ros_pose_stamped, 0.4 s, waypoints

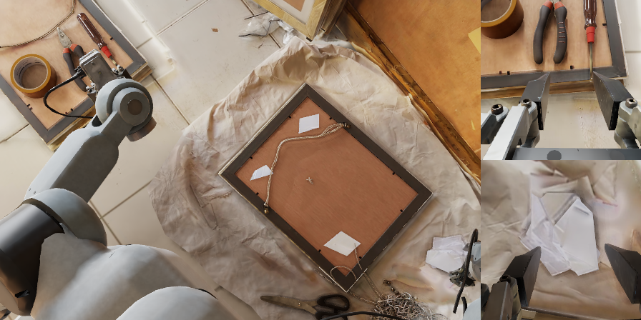R 476 -306 58, 7 -2 -100, -98 -20 -6, 60. L 220 539 161, 9 56 -82, 99 -17 0, 39. Camera 137 47 1329, 13 13 -98, 69 -72 0
right_pose: {position: {x: 0.4758, y: -0.3056, z: 0.0575}, orientation: {x: -0.773, y: 0.633, z: -0.034, w: 0.014}}
right_gripper: {position: 0.0605}
left_pose: {position: {x: 0.2201, y: 0.5391, z: 0.1610}, orientation: {x: -0.729, y: -0.616, z: -0.228, w: 0.193}}
left_gripper: {position: 0.0387}

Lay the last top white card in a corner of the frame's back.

right_pose: {position: {x: 0.4756, y: -0.3064, z: 0.0126}, orientation: {x: -0.774, y: 0.633, z: -0.028, w: 0.015}}
right_gripper: {position: 0.0613}
left_pose: {position: {x: 0.2200, y: 0.5393, z: 0.1608}, orientation: {x: -0.729, y: -0.616, z: -0.228, w: 0.193}}
left_gripper: {position: 0.0400}
